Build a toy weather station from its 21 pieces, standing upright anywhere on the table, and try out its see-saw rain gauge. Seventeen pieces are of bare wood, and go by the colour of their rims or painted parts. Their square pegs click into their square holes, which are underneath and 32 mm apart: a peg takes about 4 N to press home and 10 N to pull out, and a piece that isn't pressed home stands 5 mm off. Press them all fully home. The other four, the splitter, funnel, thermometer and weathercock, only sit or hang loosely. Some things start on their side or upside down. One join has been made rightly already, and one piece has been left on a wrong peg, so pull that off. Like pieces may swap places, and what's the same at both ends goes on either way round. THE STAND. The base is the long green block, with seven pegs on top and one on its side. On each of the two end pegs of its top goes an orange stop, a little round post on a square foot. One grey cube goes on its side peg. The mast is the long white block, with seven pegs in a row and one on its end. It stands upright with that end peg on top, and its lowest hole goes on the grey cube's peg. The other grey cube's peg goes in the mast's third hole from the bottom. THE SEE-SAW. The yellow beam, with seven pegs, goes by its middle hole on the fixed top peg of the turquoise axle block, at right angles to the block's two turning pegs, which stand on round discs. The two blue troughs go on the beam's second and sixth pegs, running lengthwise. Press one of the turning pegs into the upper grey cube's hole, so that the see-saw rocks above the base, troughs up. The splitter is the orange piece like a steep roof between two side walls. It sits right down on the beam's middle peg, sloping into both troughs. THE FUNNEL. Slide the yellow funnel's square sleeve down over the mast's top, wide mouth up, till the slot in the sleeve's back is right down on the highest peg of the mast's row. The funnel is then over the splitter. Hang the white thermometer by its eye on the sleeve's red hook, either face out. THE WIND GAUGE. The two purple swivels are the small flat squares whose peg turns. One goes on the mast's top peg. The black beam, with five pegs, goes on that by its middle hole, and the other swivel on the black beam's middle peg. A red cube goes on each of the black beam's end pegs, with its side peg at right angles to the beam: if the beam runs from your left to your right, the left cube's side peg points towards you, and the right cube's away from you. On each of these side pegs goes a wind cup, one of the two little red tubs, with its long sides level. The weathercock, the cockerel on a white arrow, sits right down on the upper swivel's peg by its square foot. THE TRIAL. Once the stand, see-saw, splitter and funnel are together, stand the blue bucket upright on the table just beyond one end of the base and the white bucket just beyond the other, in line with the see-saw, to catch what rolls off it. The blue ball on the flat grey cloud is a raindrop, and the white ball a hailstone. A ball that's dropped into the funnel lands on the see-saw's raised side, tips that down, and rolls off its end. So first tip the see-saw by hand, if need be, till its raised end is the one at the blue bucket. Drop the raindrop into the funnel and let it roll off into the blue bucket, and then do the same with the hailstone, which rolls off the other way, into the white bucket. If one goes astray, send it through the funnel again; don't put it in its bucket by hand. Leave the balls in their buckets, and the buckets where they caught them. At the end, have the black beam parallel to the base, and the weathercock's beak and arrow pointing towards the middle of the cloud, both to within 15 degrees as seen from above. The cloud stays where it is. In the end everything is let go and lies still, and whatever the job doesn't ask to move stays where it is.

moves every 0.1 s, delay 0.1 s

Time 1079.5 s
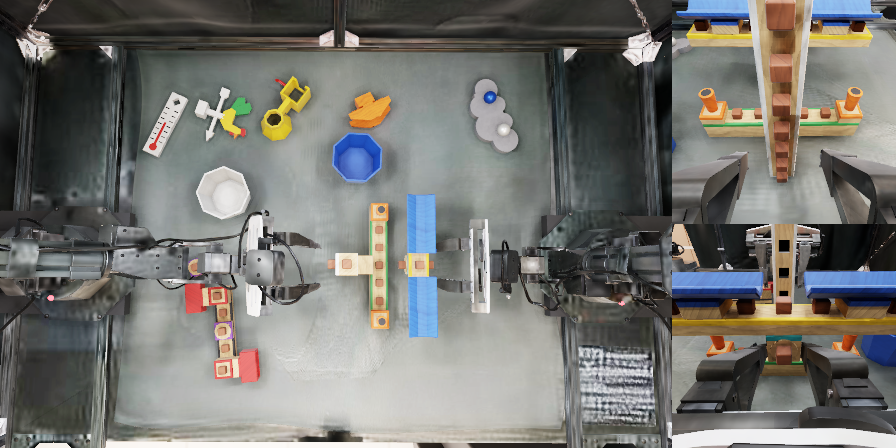C584 R534694252402520501499501400031 L496690251587549497503500600055

L502507502
L501504502
L501503502
L501503502
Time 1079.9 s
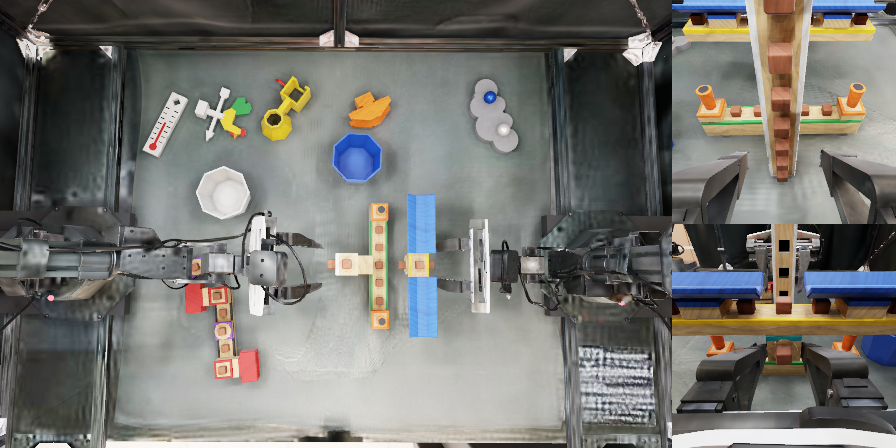C584 R534694252402520501499501400031 L496692251587549497503500600055

L501502502
L500502502
hold
hold
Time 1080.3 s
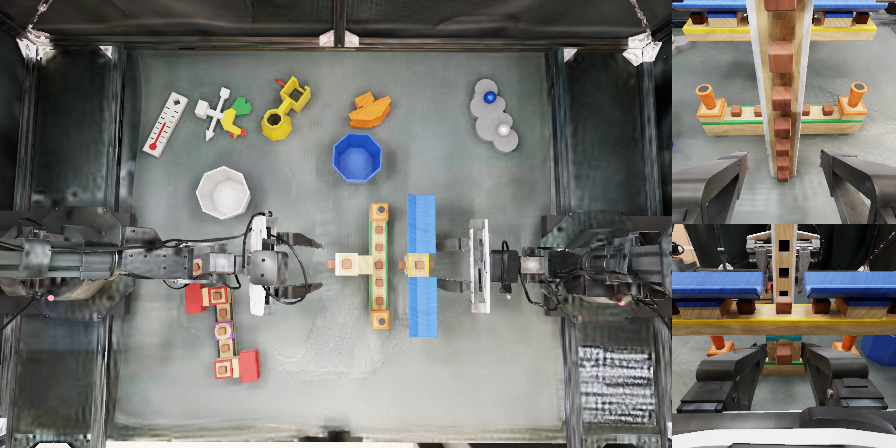C584 R534694252402520501499501400031 L496692251587549497503500600055

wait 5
L507505499
L514509499
L521510500
L525511499
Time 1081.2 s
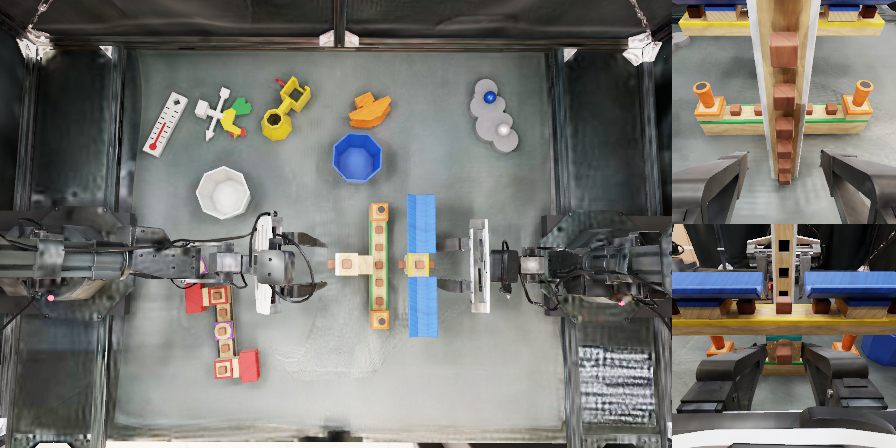C584 R534694252402520501499501400031 L499695252586550498503500600055

L521508499
L516504499
L509501499500499499462
L504499500500499499462
